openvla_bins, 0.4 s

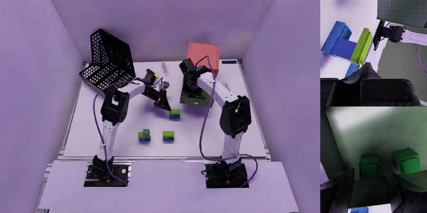R 179 -73 1000, 19 9 98, 93 30 -21, 53. L 53 10 1006, 89 44 12, 31 -41 -86, 0. Camera 952, -2 -52 -86

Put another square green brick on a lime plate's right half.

128 128 128 128 128 128 164 128 128 128 128 128 128 0
